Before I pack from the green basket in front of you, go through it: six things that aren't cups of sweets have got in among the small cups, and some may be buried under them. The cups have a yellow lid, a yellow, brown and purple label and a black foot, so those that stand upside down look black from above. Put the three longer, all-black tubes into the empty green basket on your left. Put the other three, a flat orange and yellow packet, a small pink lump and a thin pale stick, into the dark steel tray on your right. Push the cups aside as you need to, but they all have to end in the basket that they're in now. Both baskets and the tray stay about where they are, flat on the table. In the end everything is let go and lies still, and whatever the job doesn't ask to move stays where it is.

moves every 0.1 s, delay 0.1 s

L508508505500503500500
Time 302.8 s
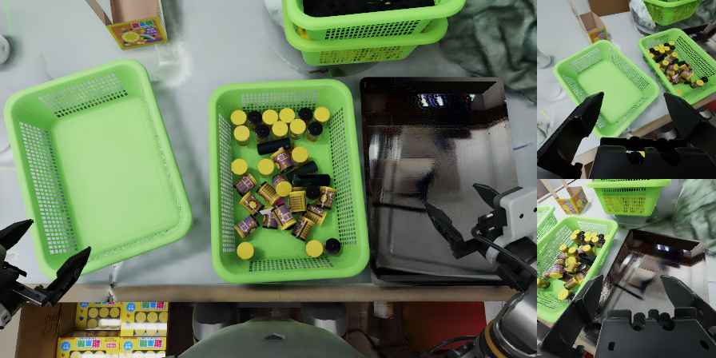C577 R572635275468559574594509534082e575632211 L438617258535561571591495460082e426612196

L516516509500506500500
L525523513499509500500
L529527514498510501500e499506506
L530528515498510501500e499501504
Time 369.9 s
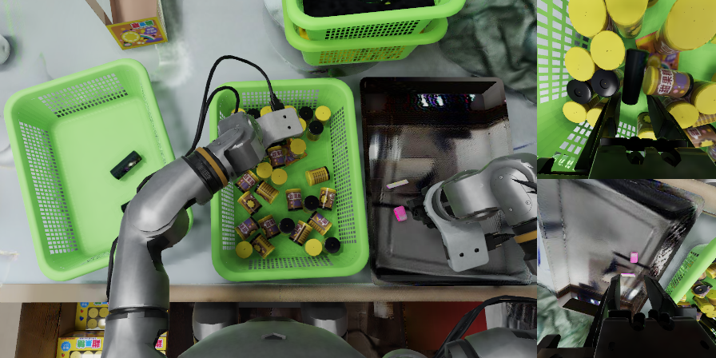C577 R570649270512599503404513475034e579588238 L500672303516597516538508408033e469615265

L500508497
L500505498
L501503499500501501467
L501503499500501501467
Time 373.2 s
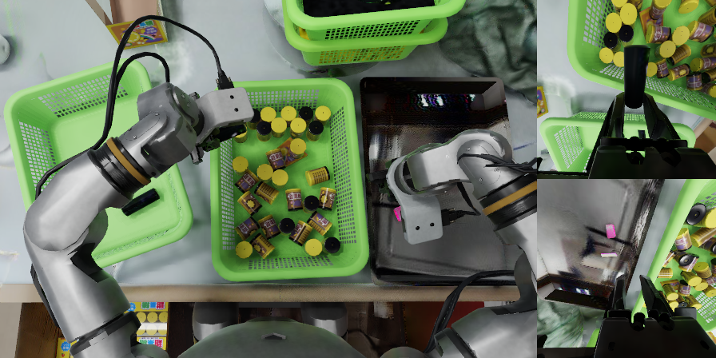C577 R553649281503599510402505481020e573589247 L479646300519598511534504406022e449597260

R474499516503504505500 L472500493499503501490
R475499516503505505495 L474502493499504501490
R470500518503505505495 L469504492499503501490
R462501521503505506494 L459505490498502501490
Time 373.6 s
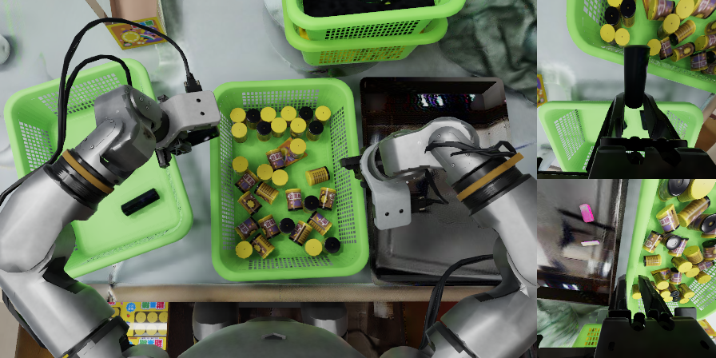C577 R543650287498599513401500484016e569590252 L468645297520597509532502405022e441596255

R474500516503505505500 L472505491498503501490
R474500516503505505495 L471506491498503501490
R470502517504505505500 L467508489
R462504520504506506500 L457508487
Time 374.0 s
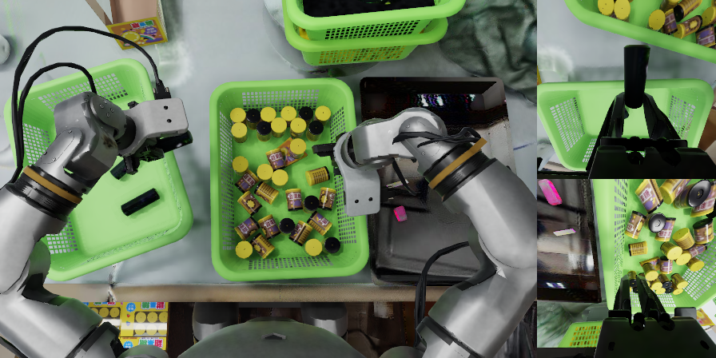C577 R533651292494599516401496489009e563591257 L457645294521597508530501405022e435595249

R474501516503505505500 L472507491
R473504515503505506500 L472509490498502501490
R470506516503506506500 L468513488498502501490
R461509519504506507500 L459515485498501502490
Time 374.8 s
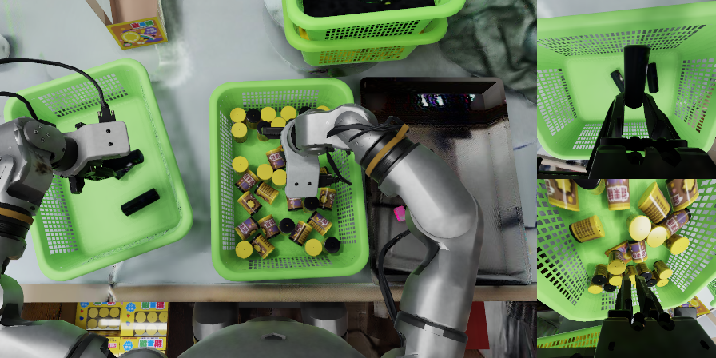C577 R513658301486596522401486497008e550599264 L436651288520598506527500404022e429597240

R486510512503504503500 L473517488
R491508508502502502500 L474519489499501502490
R498509506 L472525486
R498512504501501501500 L468531483498500502490
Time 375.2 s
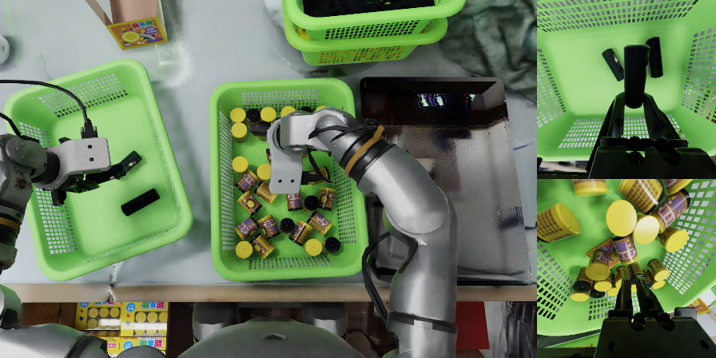C577 R508663304483595525401483500008e545603264 L427657284519598504526499403022e427600238

R499508503 L479521489
R499509504 L486523492
R498511504 L489529493
R497515503 L491531492
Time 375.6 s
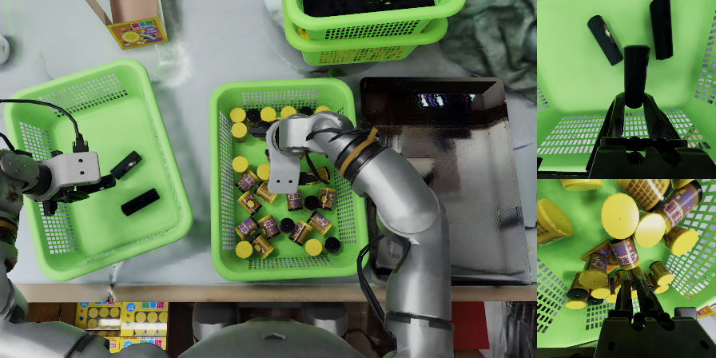C577 R507667305483595526402482501008e543605264 L420665281518598504525499403022e427603239

R499515504 L493523495
R504513503 L494514495
R510511502 L496510494
R520505499 L495506494498498501517
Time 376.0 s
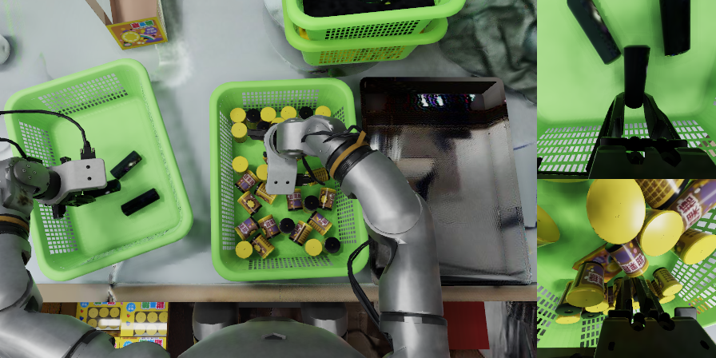C577 R507672305482595526402482501008e541608264 L420671281518598504524500403022e429608241

R525500496 L496507493498499501517
R527498495 L496505493498499501514
R523499494 L495503493
R522500494 L495494492497499501500
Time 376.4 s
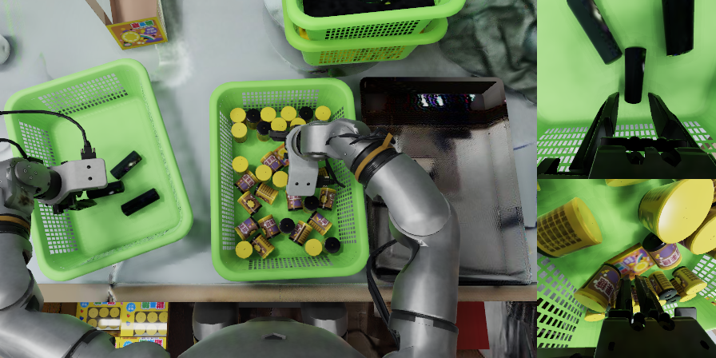C577 R518673305484595527402482502008e550607263 L420672281518598504524500403039e429607241

R523500494 L493484492496499500500
R514489496 L491469500497499501500
R506479497 L490462508498499502500
R501465499499506498500 L487454514502499505519
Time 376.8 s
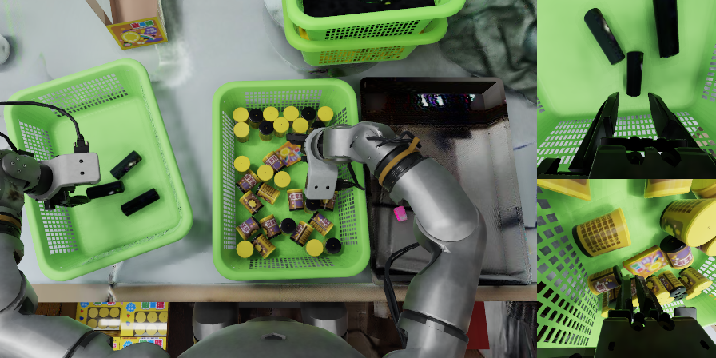C577 R524671304483595526402482501007e555605262 L420664283519598504523499403039e429605241

R494455499499511499500 L486453514504498506519
R486460497498516499507 L489460508504499506534
R483471496498519499507e496497502 L489467502503498505525
R487484497498514500505e496503502 L492483497500498503513
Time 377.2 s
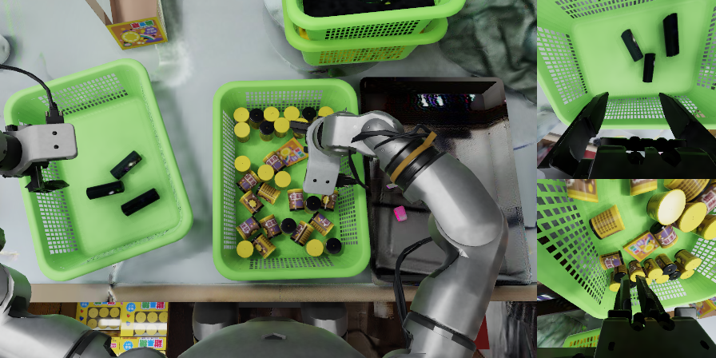C577 R525659304493596528402488515011e557600261 L417646289513598511523508403074e430599242

R486488498498514500515 L496496497
R486488498498516499514 L496503496
R483489497498520498522 L497503497
R483489497498522498516 L497503497
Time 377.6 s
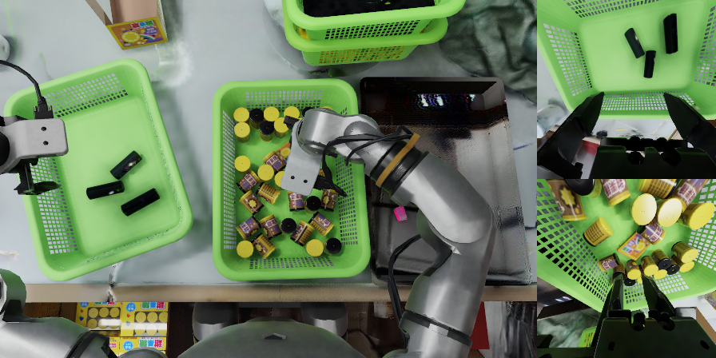C577 R521656302501597526406492534030e554601262 L416643289512599512524509403081e429597242

R484493496498522498523 L497503497
R487495496498522498515 L498503497
R490496497499515499508 L498503497
R494499499500511500506 L500502498
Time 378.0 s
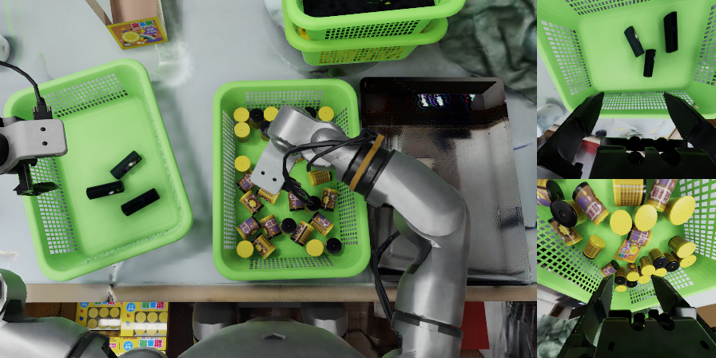C577 R516655300511597522417497555055e548601264 L416643289512599511524508403081e429597242

R496501500500508500505e492494502 L499501498
R495503500500507500500e490494502
R496504500500506499500
R497506499499506500500
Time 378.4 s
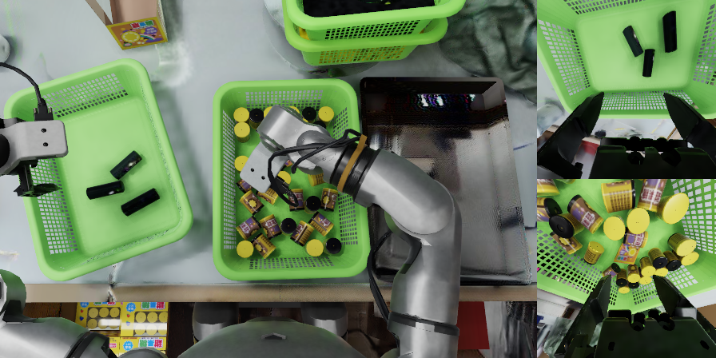C577 R515656300514597520422498563059e545601265 L416644289512599511524508403081e429597241

R496504499500506500500
R497503499500506500500
R497502499500503500500
Re496495500
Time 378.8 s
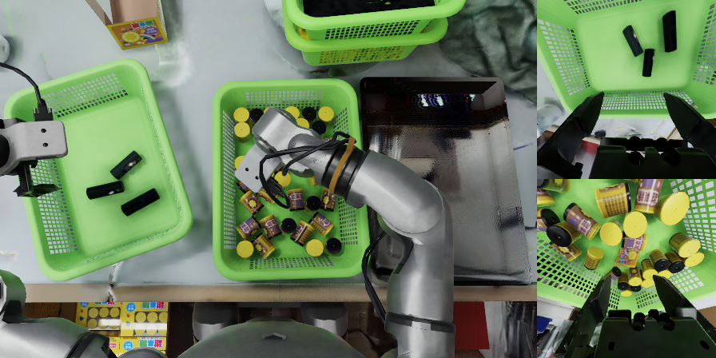C577 R514657299516597519426499568059e543601265 L416644288512599511524508403081e429597241

Re497495500
hold
hold
R498498501
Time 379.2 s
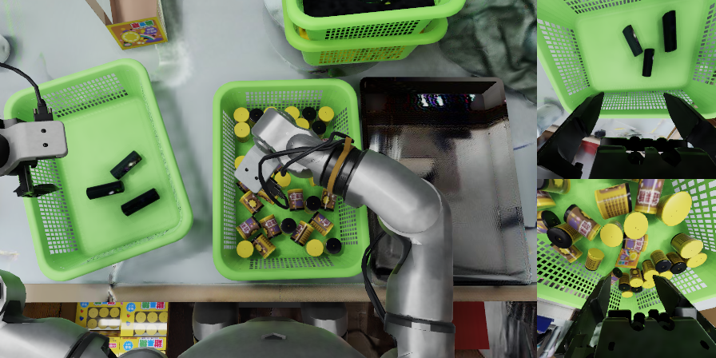C577 R514658299517597519427499568059e542601265 L415644288511599511524508403081e429597241

R498498501
R498499500
R499499500
hold
hold
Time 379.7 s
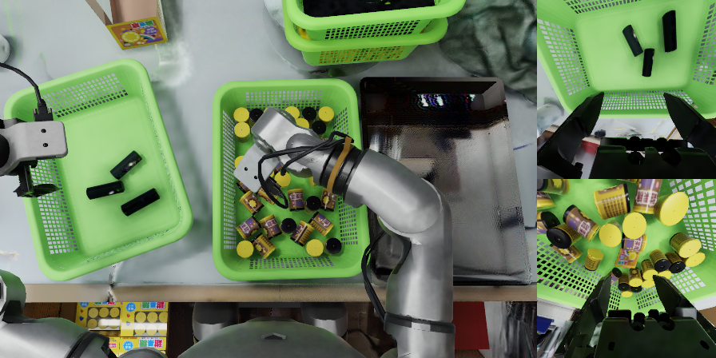C577 R513658299516597519427499569059e542601265 L415644288511599511524508403081e429597241

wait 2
R501510500499503499500
R502519500499506499500
R506529502499508498500
R509533503500508498500
R509529505501505498500
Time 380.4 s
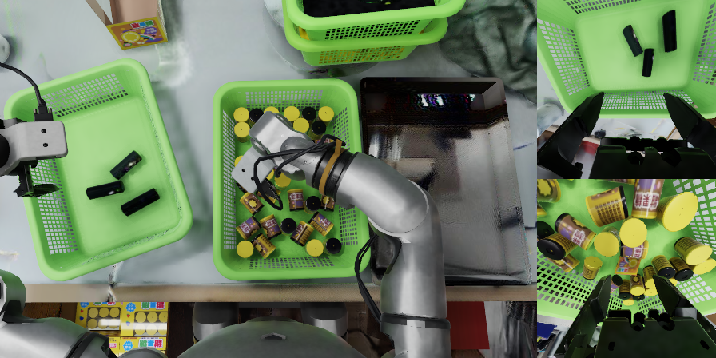C577 R513664299517597516431500572059e540604265 L415644288511599511524508403081e429597241

R510523506501504498500
R508518506
R506517504
R507515504
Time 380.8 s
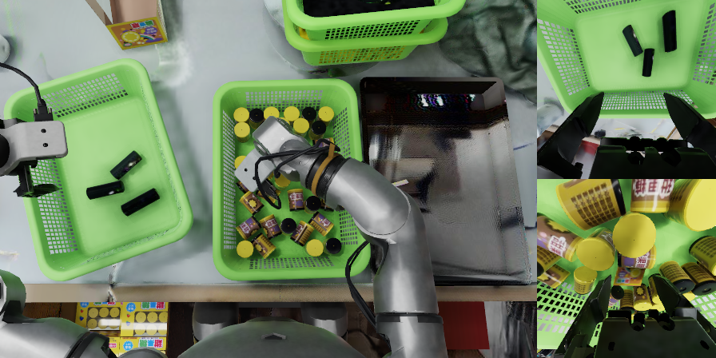C577 R514672300518597516434500575059e538609264 L415644288511599511524508403081e429597241

R508515504
R506510502
R505506501
R504503500501499499495
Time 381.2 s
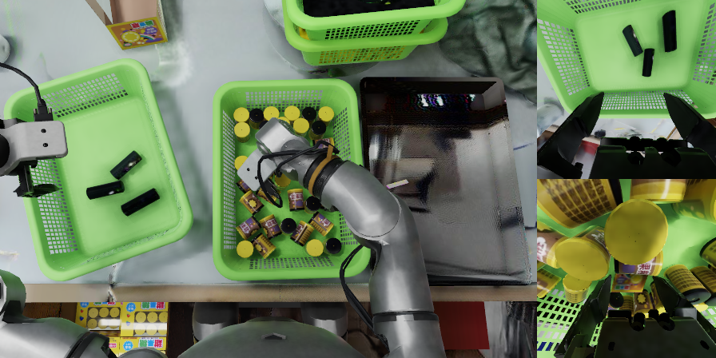C577 R515675301518597516434500575059e536611263 L415644288511599511524508403081e429597241

R504503500501499499495
R504503499500500498492
R504503499500500498492
R503502499500500499492
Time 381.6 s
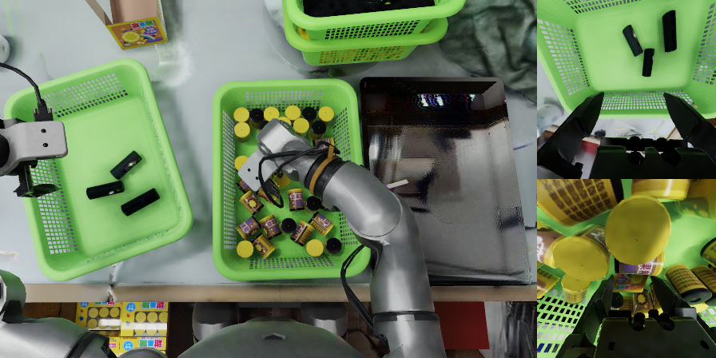C577 R515676301518597516434499575051e537612263 L415644288511599511524508403081e429597241

R503501500500500499492
R502501500500500499492
R501501500500500500492
R500501499500500500495
